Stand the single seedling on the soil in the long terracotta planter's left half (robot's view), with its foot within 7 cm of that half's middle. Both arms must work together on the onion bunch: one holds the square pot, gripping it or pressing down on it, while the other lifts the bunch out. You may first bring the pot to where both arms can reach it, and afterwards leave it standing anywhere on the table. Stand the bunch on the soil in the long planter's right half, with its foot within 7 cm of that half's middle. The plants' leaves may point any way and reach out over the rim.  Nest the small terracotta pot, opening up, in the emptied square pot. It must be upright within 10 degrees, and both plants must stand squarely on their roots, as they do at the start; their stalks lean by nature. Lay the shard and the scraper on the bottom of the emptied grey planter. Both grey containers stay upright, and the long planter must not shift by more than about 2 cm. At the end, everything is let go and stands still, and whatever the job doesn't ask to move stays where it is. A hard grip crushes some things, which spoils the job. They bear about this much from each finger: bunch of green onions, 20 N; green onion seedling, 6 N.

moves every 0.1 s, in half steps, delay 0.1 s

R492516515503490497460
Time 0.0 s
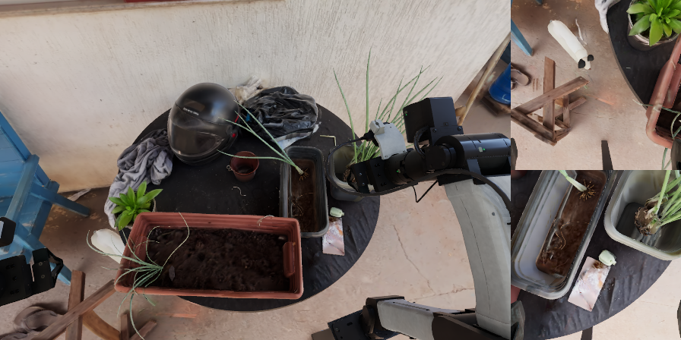C555 R570622331485588546595499531099 L401623277485588545595501531098

R485530527505482495460
R476548540508470492460
R466554545511460490471
R470544532508464492483
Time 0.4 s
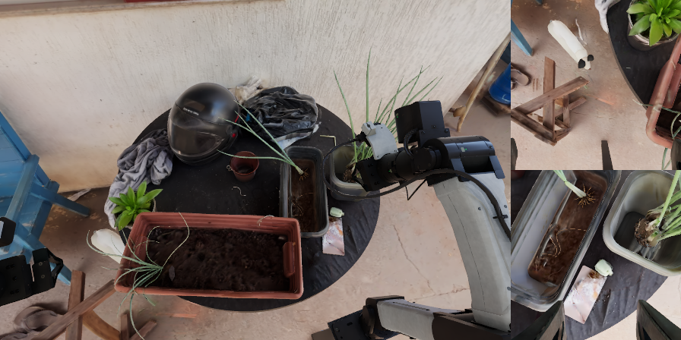C555 R569628336485586548592495538040 L401623277485588545595501531098

R468546531506462491500
R464548539510460492500
R464548539508460492500
R462556538506460491500
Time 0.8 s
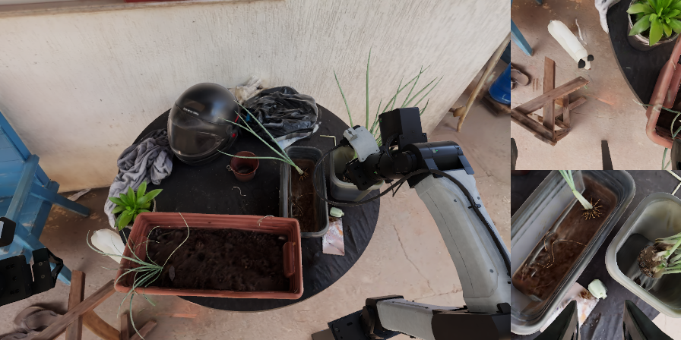C555 R565636344481585550584488552030 L401623277485588545595501531098

R459554544508458492500
R463550536508460494500
R463554536508458492500
R459554542511454490500
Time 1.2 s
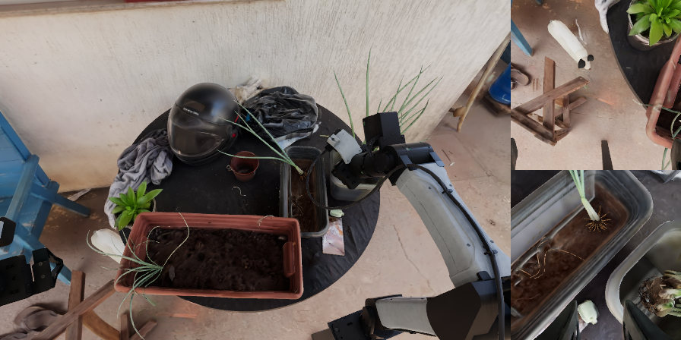C555 R561645351476583550573482566030 L401623277485588545595501531098

R464546530508460494500
R462550530506460493500
R460550538510458492500
R460550538510460494500
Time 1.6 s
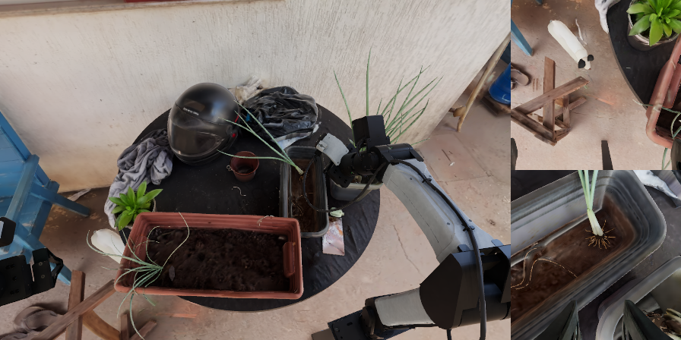C555 R557653359471582550559475576030 L401623277485588545595501531098

R461554532506460493500
R464546528508464494500
R465538527507466496500
R468532521507470496500
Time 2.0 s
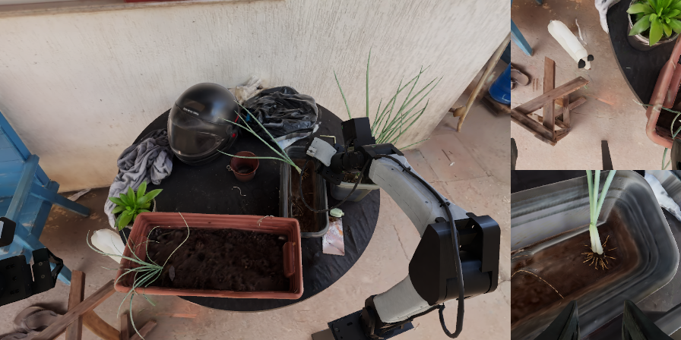C555 R553662365467582548545469584030 L401623277485588545595501531098

R474518512504478499500
R477512511504484501500
R477510511503488503500
R476512513503490503500
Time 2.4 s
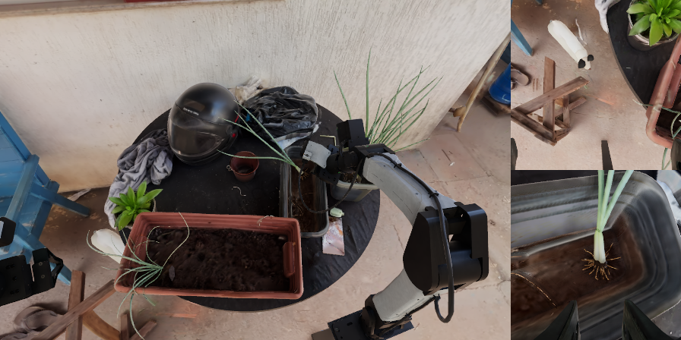C555 R552666367465582546537467587030 L401623277485588545595501531098

R477514511501492502500
R477512509501492502500
R479514509501492502500
R479512509501494502500
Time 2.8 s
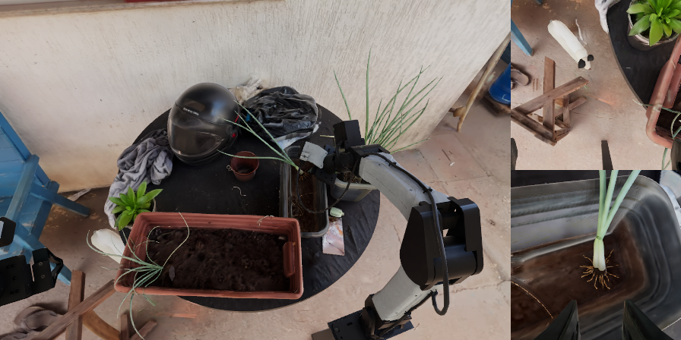C555 R550668369464581546535466587030 L401623277485588545595501531098

R482510506501494502500
R485506505501494504500
R487502501
R487504501
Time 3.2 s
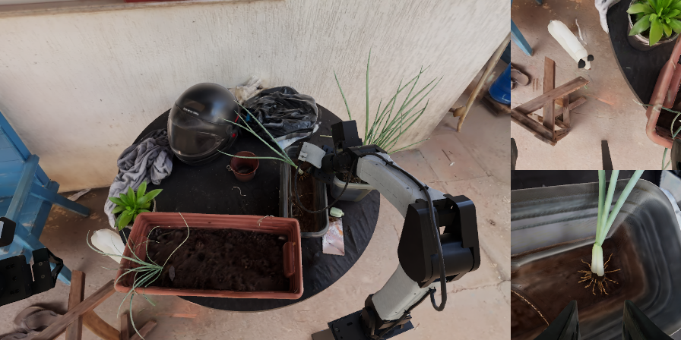C555 R549669370464581546535466587030 L401623277485588545595501531098

R487504501
R488504499
R490502500
R492500498
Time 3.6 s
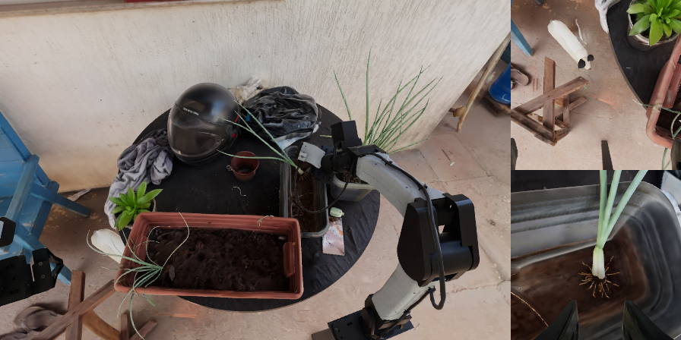C555 R549669370463581546534466588030 L401623277485588545595501531098

R494502499
hold
hold
hold
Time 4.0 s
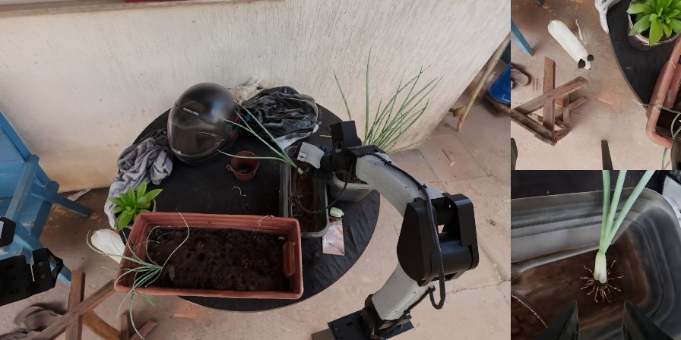C555 R548669370461580545533466588030 L401623277485588545595501531098

hold
R491520512
R482534522
R486534517496502499500
R488530516
R491518522500506498500
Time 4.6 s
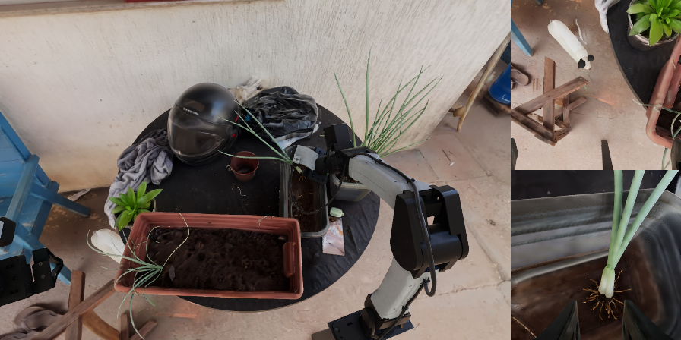C555 R545675372461581544532467589030 L401623277485588545595501531098

R490518524502506499500
R494514523502508499500
R499506522502508499500
R501506521502508499500
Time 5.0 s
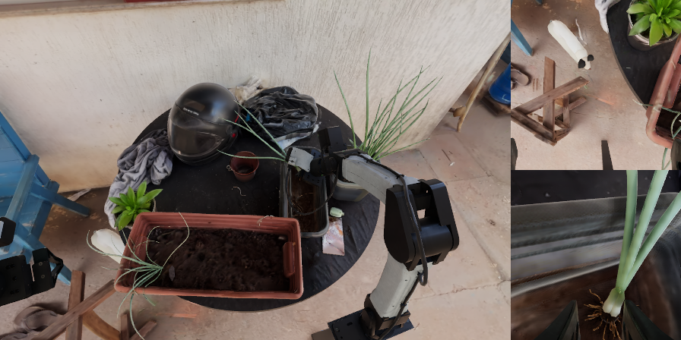C555 R542680374460581543531467589030 L401623277485588545595501531098

R501504521502508499500
R499504520502508499500
R499502520502508499500
R499502520502508499500
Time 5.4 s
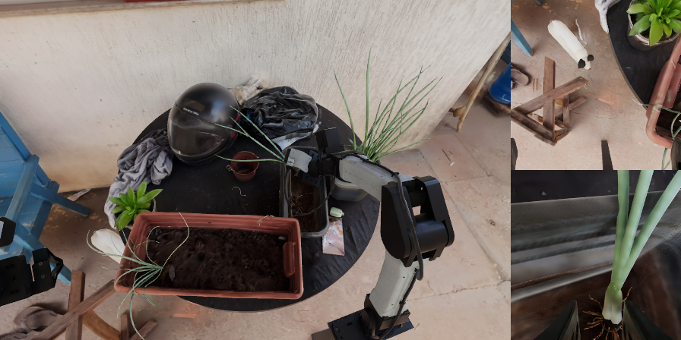C555 R541683375460581543531467589030 L401623277485588545595501531098

R502496519502508499500
R504490519502508499500
R504486517502508499500
R504486517504508499500
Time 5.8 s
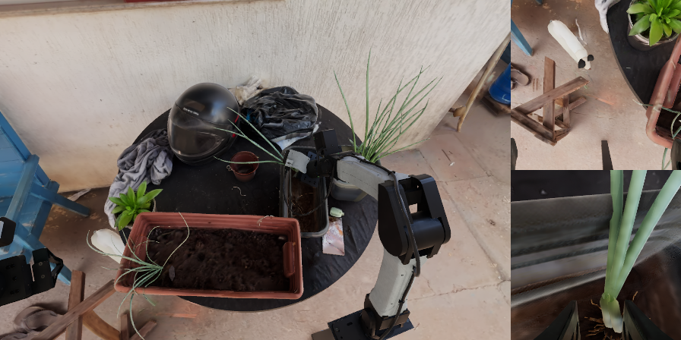C555 R541684375460581543531468590030 L401623277485588545595501531098

R504484517504508499500
R504484517504508499500
R504484517504506499500
R504490511
